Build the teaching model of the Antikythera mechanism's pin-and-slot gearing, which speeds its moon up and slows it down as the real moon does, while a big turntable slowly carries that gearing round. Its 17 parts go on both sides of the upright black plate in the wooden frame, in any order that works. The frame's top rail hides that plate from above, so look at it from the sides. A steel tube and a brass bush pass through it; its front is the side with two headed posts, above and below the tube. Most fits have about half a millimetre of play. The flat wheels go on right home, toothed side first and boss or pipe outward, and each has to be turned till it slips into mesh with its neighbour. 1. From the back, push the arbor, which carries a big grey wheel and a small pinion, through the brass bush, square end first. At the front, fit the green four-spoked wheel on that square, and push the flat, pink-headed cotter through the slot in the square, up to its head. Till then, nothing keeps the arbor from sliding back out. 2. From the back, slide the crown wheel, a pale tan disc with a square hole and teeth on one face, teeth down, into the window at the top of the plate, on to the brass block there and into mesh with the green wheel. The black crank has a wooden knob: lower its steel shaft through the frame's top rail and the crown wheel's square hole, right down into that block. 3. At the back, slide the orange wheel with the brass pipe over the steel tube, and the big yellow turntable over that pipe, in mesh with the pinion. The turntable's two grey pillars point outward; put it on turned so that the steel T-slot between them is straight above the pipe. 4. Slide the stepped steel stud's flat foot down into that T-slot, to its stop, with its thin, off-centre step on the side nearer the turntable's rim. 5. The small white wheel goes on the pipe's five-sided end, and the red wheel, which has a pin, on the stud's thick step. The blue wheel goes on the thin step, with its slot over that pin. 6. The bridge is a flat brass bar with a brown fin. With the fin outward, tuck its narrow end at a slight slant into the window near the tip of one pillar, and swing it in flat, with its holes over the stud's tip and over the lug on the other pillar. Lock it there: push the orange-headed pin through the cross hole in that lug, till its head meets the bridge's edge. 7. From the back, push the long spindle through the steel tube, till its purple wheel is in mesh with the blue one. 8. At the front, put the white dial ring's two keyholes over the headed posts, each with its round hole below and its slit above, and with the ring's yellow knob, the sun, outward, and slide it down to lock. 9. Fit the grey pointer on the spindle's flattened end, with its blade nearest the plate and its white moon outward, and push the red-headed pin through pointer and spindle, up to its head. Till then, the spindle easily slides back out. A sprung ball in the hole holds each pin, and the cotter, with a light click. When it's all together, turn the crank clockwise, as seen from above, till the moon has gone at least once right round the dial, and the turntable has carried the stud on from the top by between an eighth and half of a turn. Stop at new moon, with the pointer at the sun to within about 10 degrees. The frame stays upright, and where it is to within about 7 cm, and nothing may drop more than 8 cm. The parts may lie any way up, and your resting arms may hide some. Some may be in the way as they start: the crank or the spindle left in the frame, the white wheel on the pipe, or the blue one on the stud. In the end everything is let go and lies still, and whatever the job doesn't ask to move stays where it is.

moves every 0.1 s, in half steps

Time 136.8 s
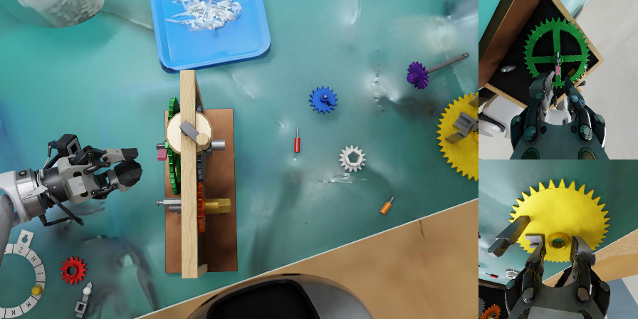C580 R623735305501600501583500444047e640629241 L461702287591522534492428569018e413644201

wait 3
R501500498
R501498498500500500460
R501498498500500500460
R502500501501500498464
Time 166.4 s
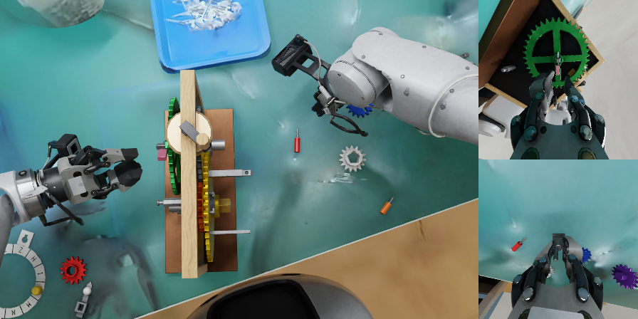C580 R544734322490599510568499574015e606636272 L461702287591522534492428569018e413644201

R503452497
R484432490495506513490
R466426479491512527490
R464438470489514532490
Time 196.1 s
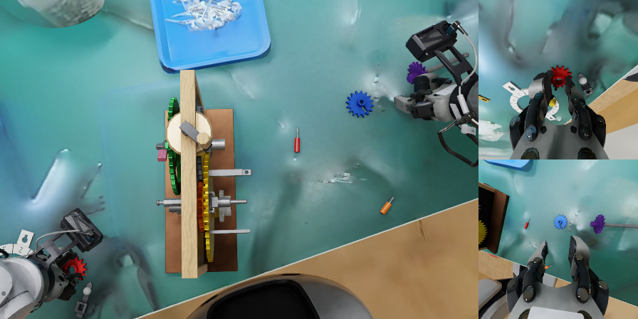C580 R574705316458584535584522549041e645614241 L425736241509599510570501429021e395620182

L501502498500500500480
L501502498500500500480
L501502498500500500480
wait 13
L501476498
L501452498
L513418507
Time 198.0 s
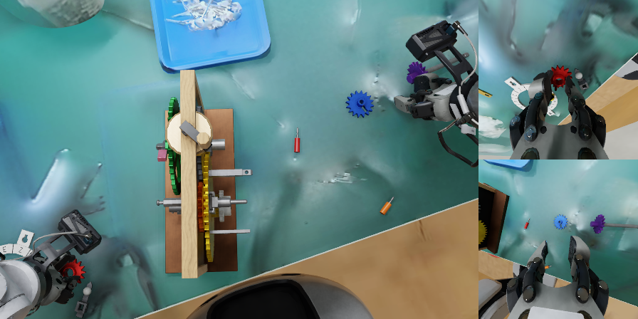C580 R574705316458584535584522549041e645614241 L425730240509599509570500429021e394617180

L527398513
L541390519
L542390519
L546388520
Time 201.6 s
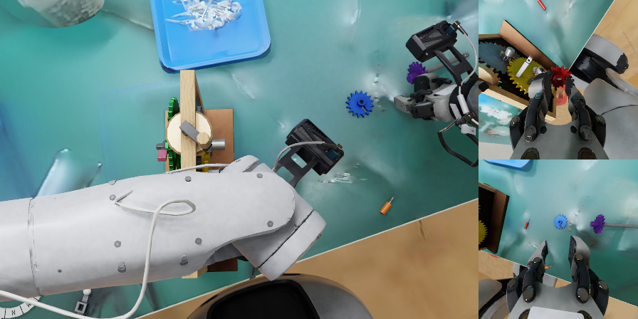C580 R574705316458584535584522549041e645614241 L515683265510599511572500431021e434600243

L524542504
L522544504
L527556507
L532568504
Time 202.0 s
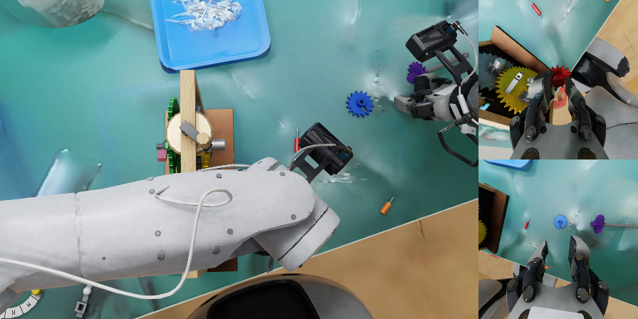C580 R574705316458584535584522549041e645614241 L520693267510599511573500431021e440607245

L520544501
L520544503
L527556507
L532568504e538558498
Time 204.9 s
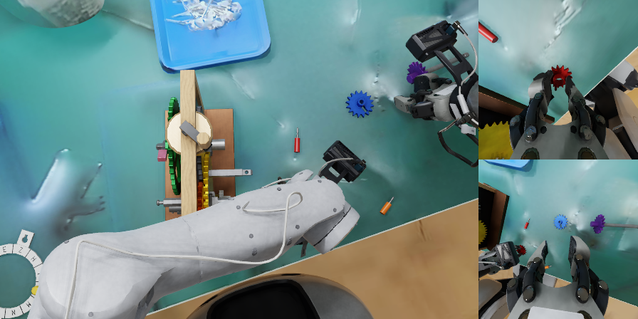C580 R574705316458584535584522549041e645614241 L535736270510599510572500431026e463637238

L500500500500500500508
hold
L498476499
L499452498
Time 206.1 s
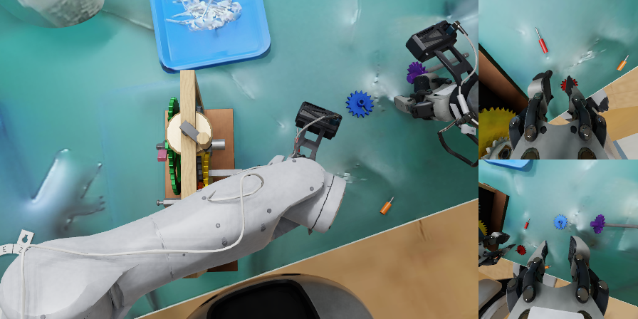C580 R574705316458584535584522549041e645614241 L532724286514595526594496465024e455640236

L490500545507464489500
L490500545507466487500
L491504541507470489500
L491508535504474491500
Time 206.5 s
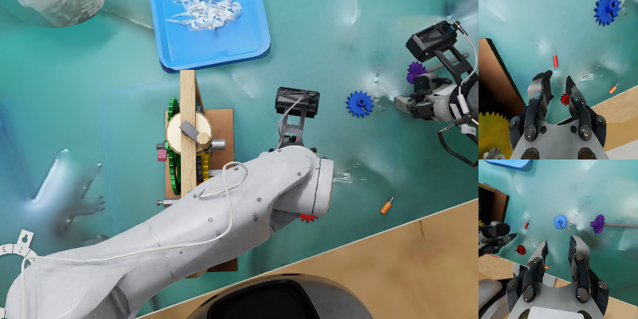C580 R574705316458584535584522549041e645614241 L530724295514592535599490486024e456644233

L497506526504478493500e516528477
L501502513501488496500e513522483
L506510502
L505514503
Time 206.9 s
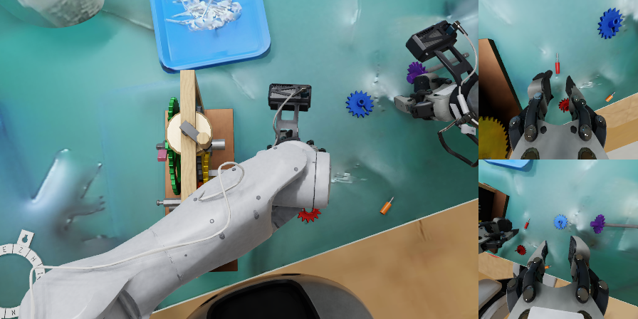C580 R574705316458584535584522549041e645614241 L529726298514592537599488493024e458648230

L503516503
L503514503
L503512503
L503512503
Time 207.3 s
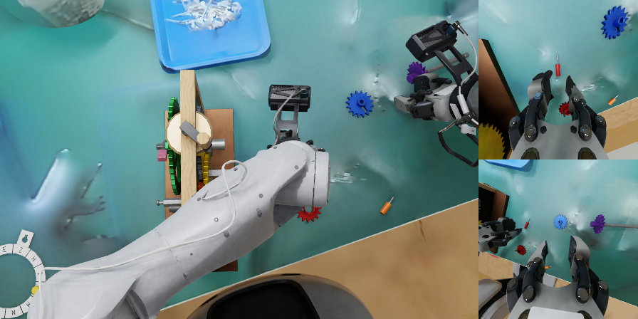C580 R574705316458584535584522549041e645614241 L530729299514592537599488493024e460648230

L501510502
L502504501
hold
L504498501
hold
Le502506494
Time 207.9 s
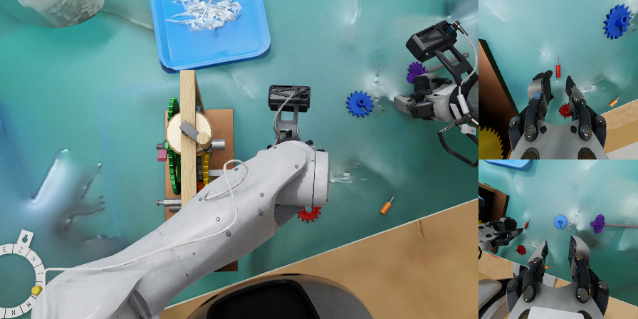C580 R574705316458584535584522549041e645614241 L530730299513592537599488493024e461649229

L503510503502498499493
L504522501501498498493
L504526501498500499495
L501514502
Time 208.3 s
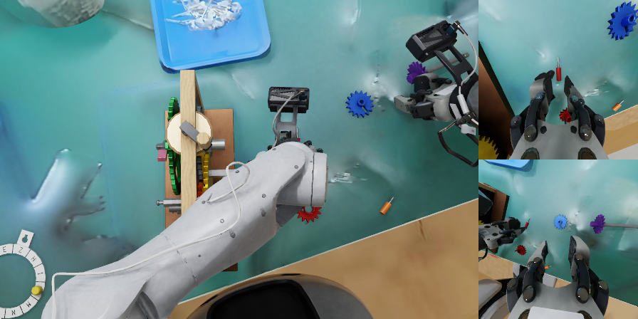C580 R574705316458584535584522549041e645614241 L530734299514592538599488494017e463650228

L503510503
L503512503
L504512501
L504512501
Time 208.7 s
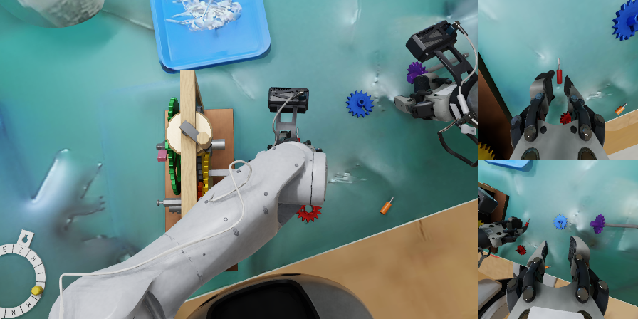C580 R574705316458584535584522549041e645614241 L530736300514592538599488494017e465650228

L504510501
L502508501
L502506501
L504502501
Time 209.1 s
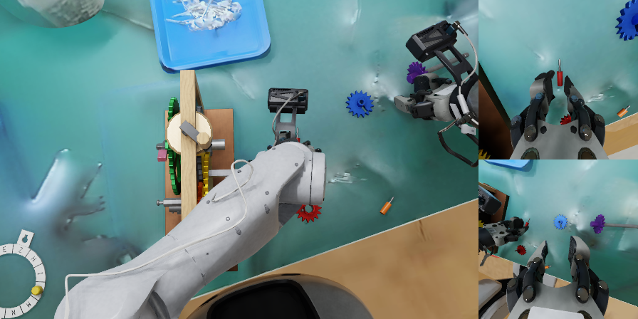C580 R574705316458584535584522549041e645614241 L530738300514592538599488494017e466651228

hold
hold
hold
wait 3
L502498501500500500483
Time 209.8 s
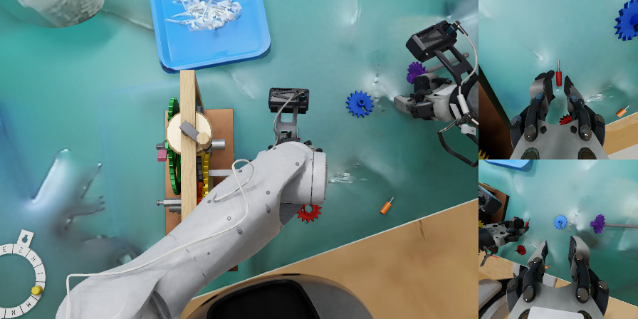C580 R574705316458584535584522549041e645614241 L531738300514592538599488494013e467651228

L502500501500500500483
L500500500500500500491
L498500501500500500492
L500500500500500500492
L498500499
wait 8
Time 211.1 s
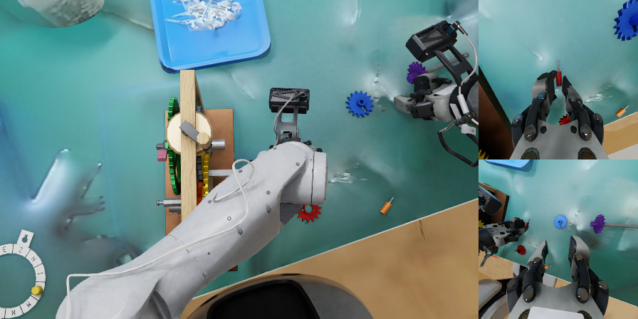C580 R574705316458584535584522549041e645614241 L531738300514592538599487494009e466650228

L500480500
L500460500
L503442505
L501438504
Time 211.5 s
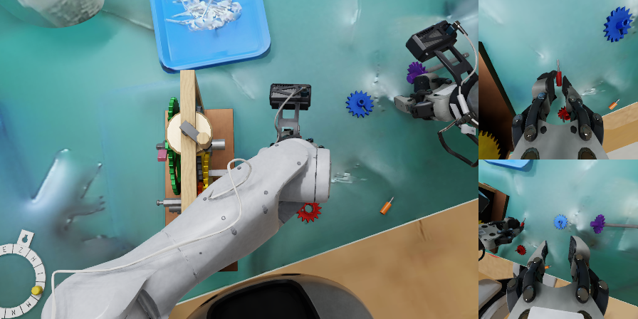C580 R574705316458584535584522549041e645614241 L531730300514592537599488494009e463649229

L501460504
L501486502
hold
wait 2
L488466505502506499492
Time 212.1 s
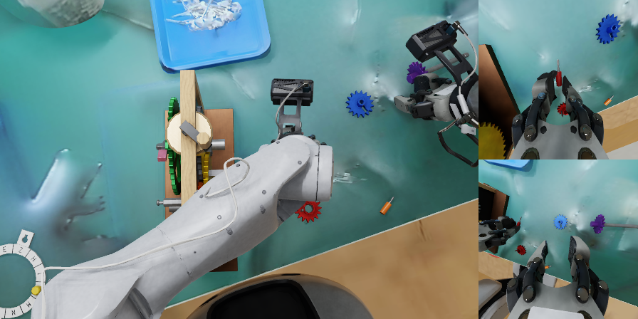C580 R574705316458584535584522549041e645614241 L531726300514592537599487493009e460647231

L475432508504512499492
L464404518506514500492
L462394517507518498492
L458386518507518498492e430462508
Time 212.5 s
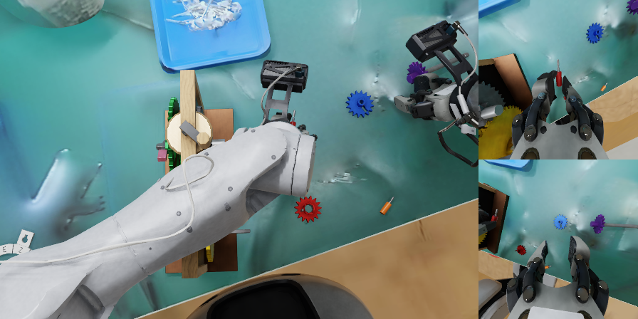C580 R574705316458584535584522549041e645614241 L524708302519591538597487482009e447641234

L454386519507518498492e433464503
L454386517507516496492
L450386516507516496492
L447386511505516497492
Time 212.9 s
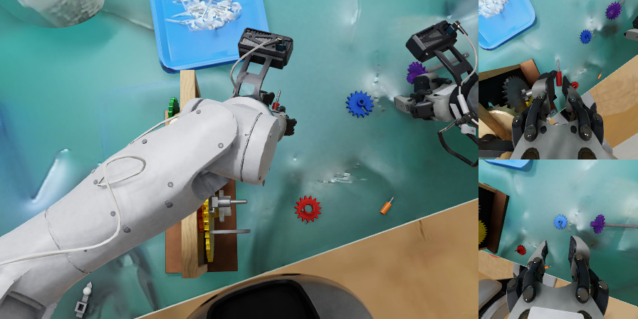C580 R574705316458584535584522549041e645614241 L515686303526589537594485469009e434632234

L444388510507514498492
L440390507507514498492e445460488
L437394502505512497492
L431400496505510497492
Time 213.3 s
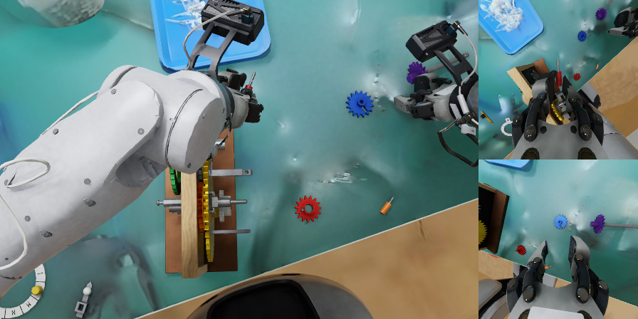C580 R574705316458584535584522549041e645614241 L503666303532588536590484460009e423624231

L422406490504508499492
L424432482
L431456478e446464461
L437472473e447464457
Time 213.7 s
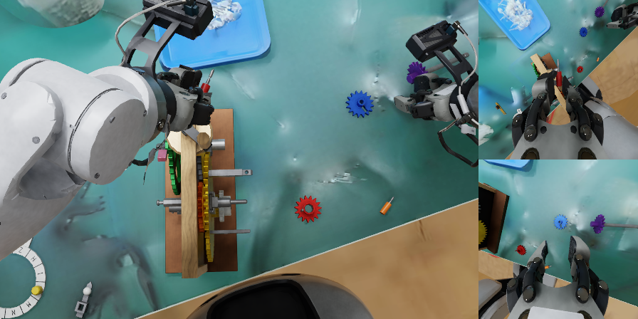C580 R574705316458584535584522549041e645614241 L489654299533587536589484457009e412618224

L457482484
L458500479499494502492
L451512466498492501492
L440518461498490501492
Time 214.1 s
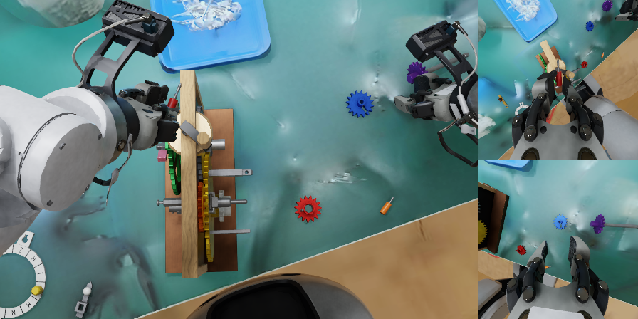C580 R574705316458584535584522549041e645614241 L479654293531588537591485461009e405615216

L462512473500492500492e471484459
L463518474500492500492e473484460
L452528469497492503492
L443538464495490503492
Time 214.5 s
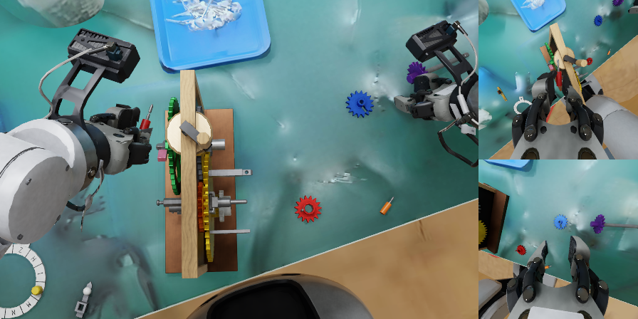C580 R574705316458584535584522549041e645614241 L470658287528588538593485467009e399613207

L465528474498494501492
L467532477498494499492
L462542473500494500492
L450552468498492501492
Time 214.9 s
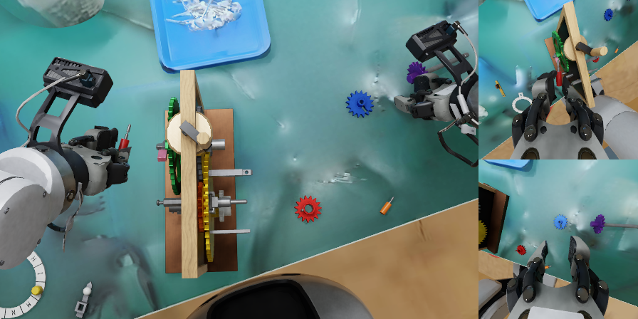C580 R574705316458584535584522549041e645614241 L462665282526589538595485471009e396614198

L467536475498494501492
L470538480498494501492
L466548479498494501492
L458562472496494501492
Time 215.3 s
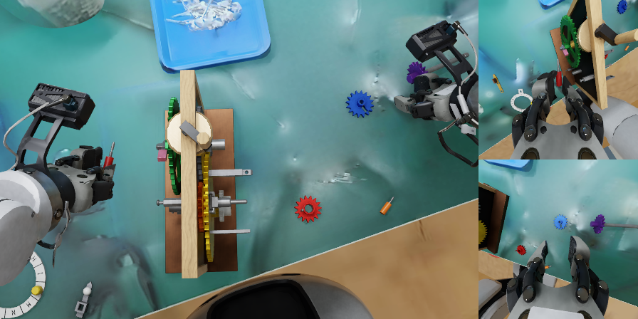C580 R574705316458584535584522549041e645614241 L455674278523589538596486475009e394614190

L472542480
L472544482498494501492
L469554486499494502492
L462568478496494501492
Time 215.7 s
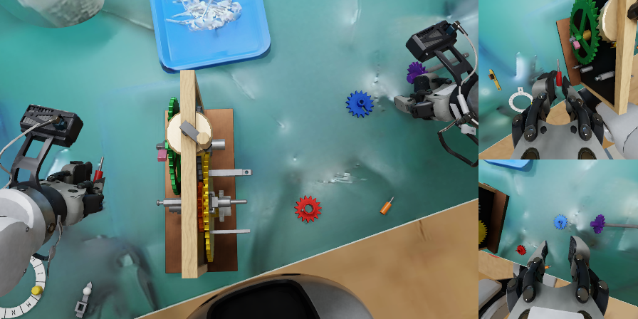C580 R574705316458584535584522549041e645614241 L449684275521590538597486479009e394614185

L475546483
L475548485498496501492
L473556487499494502492
L466572481498494501492
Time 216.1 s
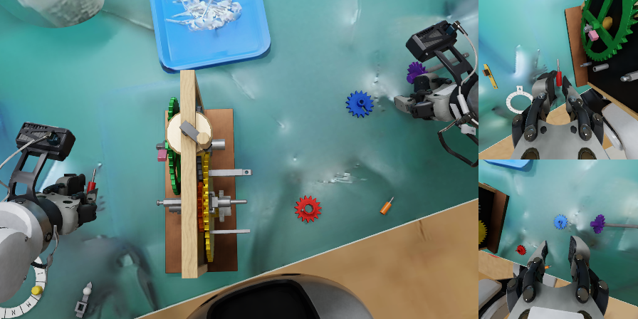C580 R574705316458584535584522549041e645614241 L444694272520590538597486482009e394616182

L479548486e504516486
L477548486498496501492e503518488
L474556489498494499492
L469570484498494499492
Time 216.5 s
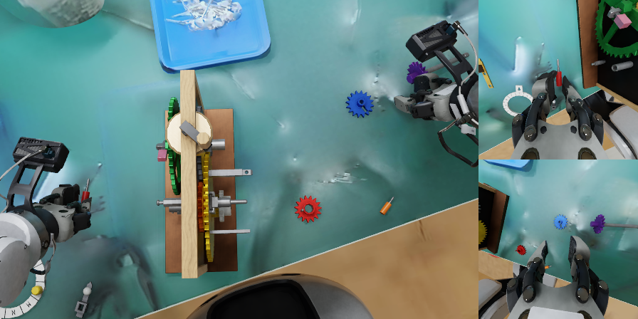C580 R574705316458584535584522549041e645614241 L438704270518591538598487485009e394618180

L481550487
L483550487498496501492
L480558491
L474572483496496499492
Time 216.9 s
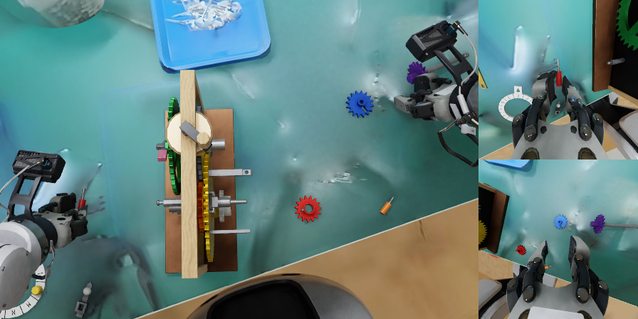C580 R574705316458584535584522549041e645614241 L434715267517591538598487488009e395621179

L483550487
L484548490498496501492
L486552492
L485556486
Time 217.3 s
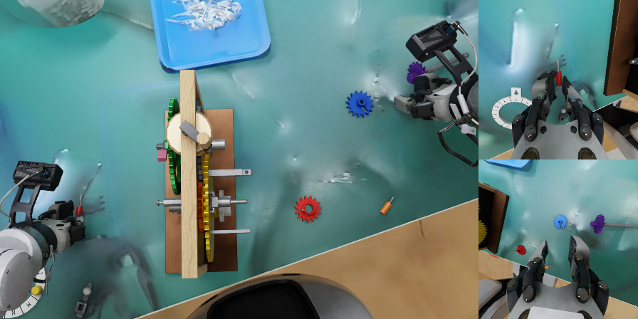C580 R574705316458584535584522549041e645614241 L430725265515592537599487490009e396624180

L488542491498498499492
L495534497e510524501
L502530501e510524501
L504528499
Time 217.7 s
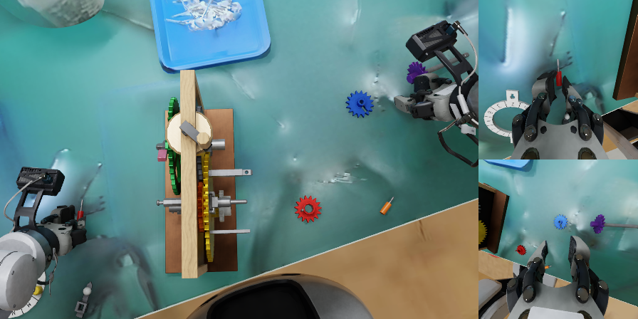C580 R574705316458584535584522549041e645614241 L429732264515592536599487491009e398628180

L502522501
L502518501
L504510501
L504510501
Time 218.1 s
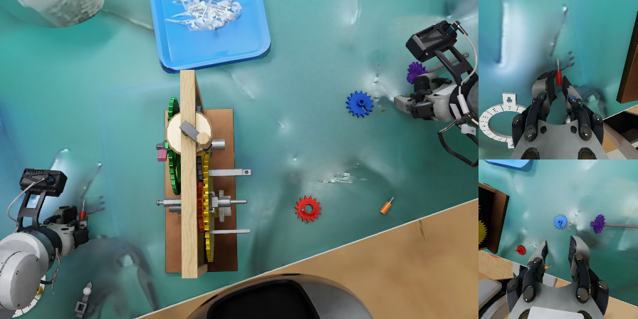C580 R574705316458584535584522549041e645614241 L428735264515592537599487491009e399630181

L502514501
L502512501
L504510499
L504510501
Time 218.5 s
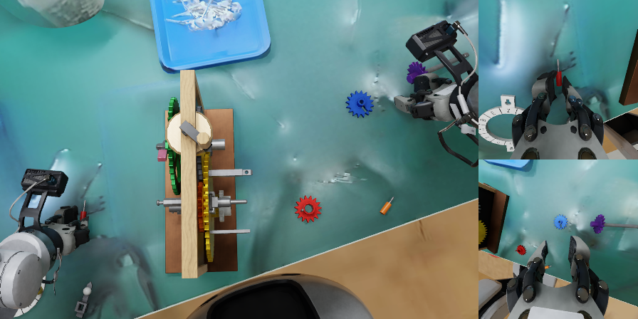C580 R574705316458584535584522549041e645614241 L428737264515592537599487491009e399630181

L504508501
L502504501
L504502501
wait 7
R483508477500488494493 L500500500500500500514
